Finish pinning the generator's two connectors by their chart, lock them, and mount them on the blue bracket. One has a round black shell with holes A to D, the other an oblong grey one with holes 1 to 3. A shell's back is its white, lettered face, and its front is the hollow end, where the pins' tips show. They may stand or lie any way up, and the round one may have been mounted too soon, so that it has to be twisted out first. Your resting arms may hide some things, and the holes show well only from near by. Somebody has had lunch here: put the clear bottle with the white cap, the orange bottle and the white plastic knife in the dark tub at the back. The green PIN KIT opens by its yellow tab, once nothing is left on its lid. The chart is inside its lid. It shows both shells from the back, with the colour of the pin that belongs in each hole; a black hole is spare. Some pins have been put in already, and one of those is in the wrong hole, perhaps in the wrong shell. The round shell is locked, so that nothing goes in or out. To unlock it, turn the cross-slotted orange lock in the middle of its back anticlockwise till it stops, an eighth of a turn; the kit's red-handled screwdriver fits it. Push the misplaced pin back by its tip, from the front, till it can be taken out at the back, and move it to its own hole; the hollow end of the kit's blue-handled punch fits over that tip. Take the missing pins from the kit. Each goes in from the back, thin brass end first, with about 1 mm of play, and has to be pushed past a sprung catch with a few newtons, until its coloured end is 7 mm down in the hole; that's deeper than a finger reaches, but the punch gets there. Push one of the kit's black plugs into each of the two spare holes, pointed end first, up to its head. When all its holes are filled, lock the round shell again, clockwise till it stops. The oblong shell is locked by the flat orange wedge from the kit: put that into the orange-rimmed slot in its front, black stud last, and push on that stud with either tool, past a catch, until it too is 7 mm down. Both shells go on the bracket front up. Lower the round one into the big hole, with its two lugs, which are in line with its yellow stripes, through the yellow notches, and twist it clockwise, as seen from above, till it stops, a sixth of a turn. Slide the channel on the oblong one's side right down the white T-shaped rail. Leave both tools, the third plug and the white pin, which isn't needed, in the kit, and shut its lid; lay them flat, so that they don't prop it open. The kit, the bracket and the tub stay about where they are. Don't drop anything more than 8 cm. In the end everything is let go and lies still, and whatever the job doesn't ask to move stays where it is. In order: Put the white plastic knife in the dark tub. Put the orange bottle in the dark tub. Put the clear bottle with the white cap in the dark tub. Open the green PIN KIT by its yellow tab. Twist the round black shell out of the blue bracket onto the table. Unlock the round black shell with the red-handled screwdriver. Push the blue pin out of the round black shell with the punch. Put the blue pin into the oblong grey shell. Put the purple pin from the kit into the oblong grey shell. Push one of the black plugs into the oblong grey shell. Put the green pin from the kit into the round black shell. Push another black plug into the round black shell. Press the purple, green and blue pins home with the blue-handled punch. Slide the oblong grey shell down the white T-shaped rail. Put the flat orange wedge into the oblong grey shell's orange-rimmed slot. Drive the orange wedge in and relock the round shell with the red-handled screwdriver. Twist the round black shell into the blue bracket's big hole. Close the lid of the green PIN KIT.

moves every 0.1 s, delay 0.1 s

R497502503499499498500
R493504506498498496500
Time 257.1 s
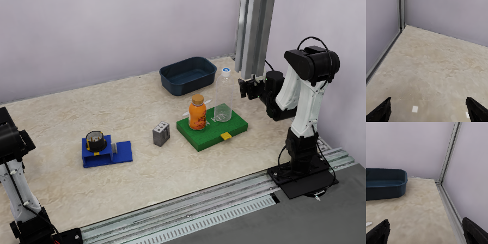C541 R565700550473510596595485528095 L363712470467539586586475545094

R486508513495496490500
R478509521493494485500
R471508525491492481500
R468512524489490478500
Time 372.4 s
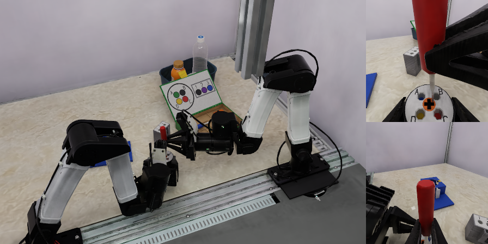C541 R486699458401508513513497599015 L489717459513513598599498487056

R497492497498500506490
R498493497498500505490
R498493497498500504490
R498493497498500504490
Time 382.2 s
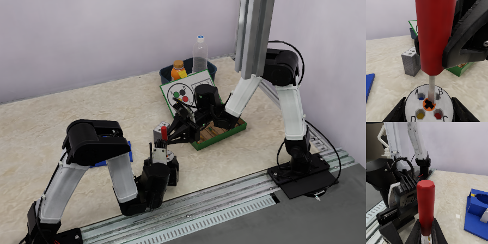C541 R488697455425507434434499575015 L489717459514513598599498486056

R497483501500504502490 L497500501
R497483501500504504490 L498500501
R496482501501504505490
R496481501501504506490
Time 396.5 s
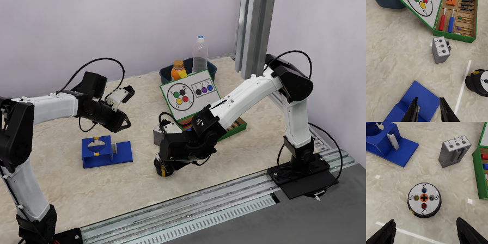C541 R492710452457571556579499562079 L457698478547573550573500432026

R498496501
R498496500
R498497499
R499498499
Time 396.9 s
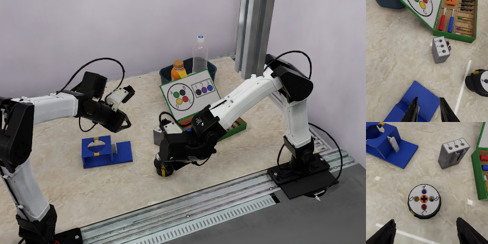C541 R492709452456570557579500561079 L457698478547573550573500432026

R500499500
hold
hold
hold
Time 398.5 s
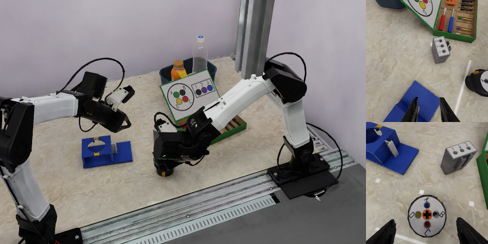C541 R487713457456569558580500560079 L457698478547573550573500432026

R498515506498498498500
R498515505498498499500
R498516505498498498500
R499516505498498498500
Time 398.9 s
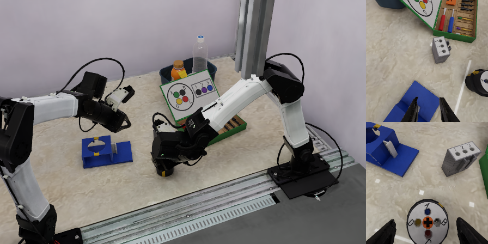C541 R486715458456568558580500561079 L457698478547573550573500432026

R499515505498498498500
R500512503498498498500
R501511502497498498500
R502510502497498498500
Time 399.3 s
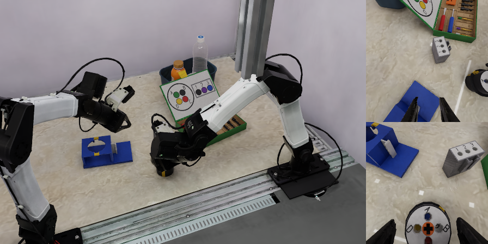C541 R485716459456568558579500561079 L457698478547573550573500432026

R502510502497499498500
R502510502
R502508501
R501506500
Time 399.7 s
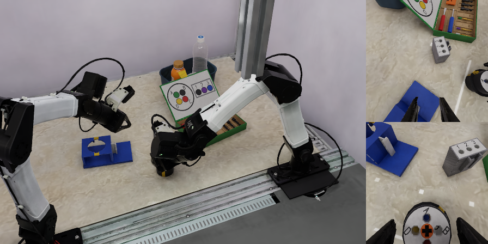C541 R485718460456570557579500561079 L457698478547573550573500432026

R501503499
R500501500500499500460
R500500500500500500460
R500499501501500501460
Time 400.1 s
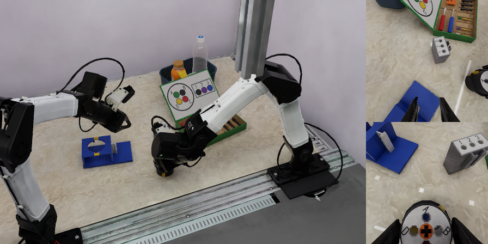C541 R486719459456571556578500562061 L457698478547573550573500432026

R500499501500500501460
R500499501500500501460
R500499501500500501460
hold
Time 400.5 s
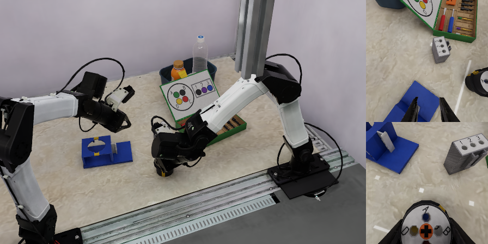C541 R486719459456571556578500562056 L457698478547573550573500432026

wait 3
R501488501
R501477501
R501465501
R501454501
R501447500497502504490 L505498504
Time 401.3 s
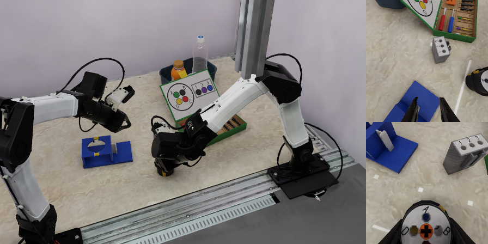C541 R486719459458571556578497563056 L457698478547573550573500432026

R500443500495503509490 L510496508500502500500
R503449500491505514490 L521492518500503500500
R505458500488507517490 L530485528501504499500
R505467500488507516490 L533480529503504499500
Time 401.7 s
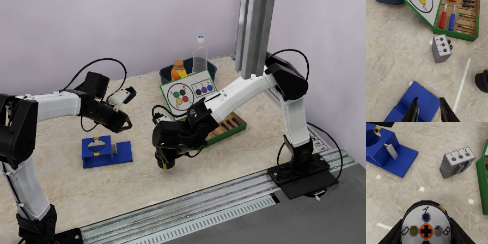C541 R487709460456572553579503561056 L459700480546575548573498432026

R507475499487507516490 L535481529503504499500
R505478498486507517490 L535485526502504499500
R503478497485507518490 L537487528501504499500
R502474496484507520490 L540490528501504499500
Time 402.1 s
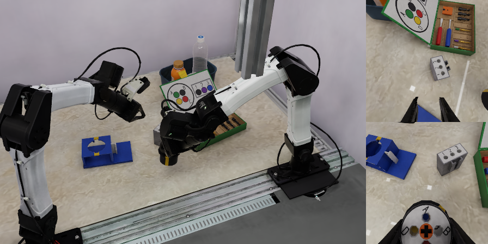C541 R491706460453573549581515556056 L469697489549574546569499428026

R500472496484507521490 L541492526501504500500
R500472495484507521490 L541493524501504500500
R500473495484507521490 L542495522501504500500
R500473495483507521490 L542497520501504500500
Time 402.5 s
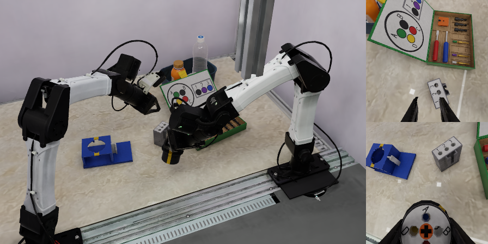C541 R493704460447573542582532548056 L481697497552574544565499424026

R500474495483506521490 L541499519501504499500
R500473495483506521490 L543502516501504499500
R500473495483506521490 L544503514501504500500
R499473494483505521490 L544504512501504500500
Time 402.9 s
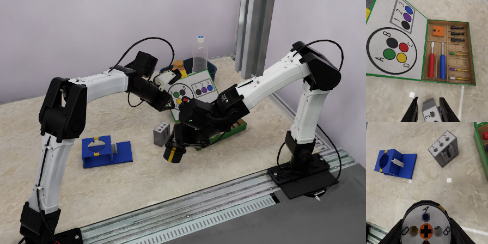C541 R496702460440571536579547539056 L494700504554574541561499421026

R500473494482505521490 L544506510501504500500
R500472494482505521490 L543509507501504500500
R499472493482505521490 L539510506501503500500
R499472493482504521490 L534513503
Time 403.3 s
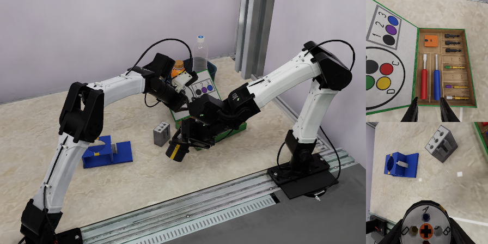C541 R499701459433568530575561528056 L507704507556574538557499418026

R499473493483503520490 L528513501501502499500
R499474493484503519490 L522510500
R496474493487502517490 L517503503
R494475493489502515490 L513499505503500498500
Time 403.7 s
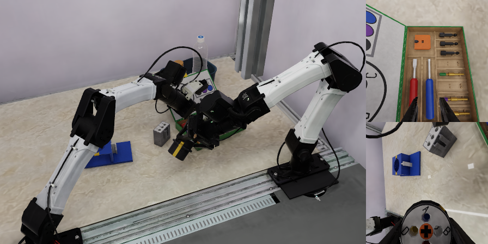C541 R502699459427564524568571517056 L514712506556575535555498416026

R493476495491501513490 L511496505504500497500
R494478496493501512490 L510496505504500497500
R494478496493501511490 L510498505505500497500
R495478496494501511490 L510501504504500498500
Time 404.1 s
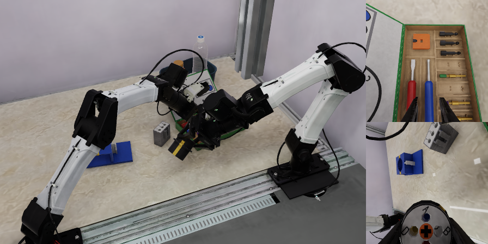C541 R503698458425562521565575512056 L515714507556575535555498416026

R494477496495500510490 L509503502503500498500
R494478497496500510490 L508505501
R493479497496500509490 L507506501
R493479497496500509490 L507505501
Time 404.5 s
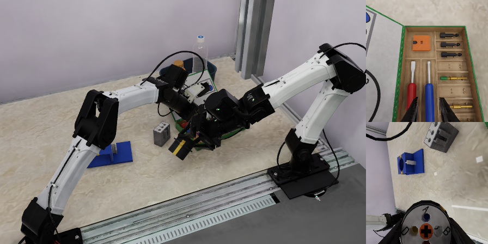C541 R503698458424561520564576510056 L516715507557574535555498416026

R493480497496500508490 L507501502
R494481497497500508490 L507499502
R495485498498500506490 L507499501
R496490499499500504490 L507499501
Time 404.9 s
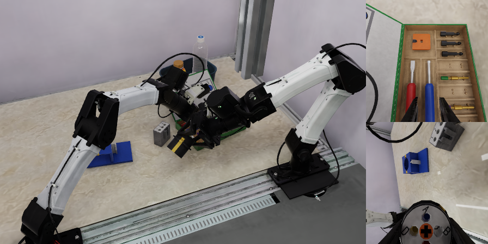C541 R502695457421558519560580508056 L516716507557574536555498416026

R497495499 L506499501
R498498499 L506500501
L504500501
L502500501
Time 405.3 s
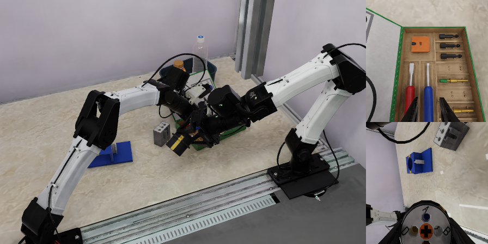C541 R501693457419556519558581507056 L517716507558573536554499416026

L500498501
L500497501
L499497501
L499497501
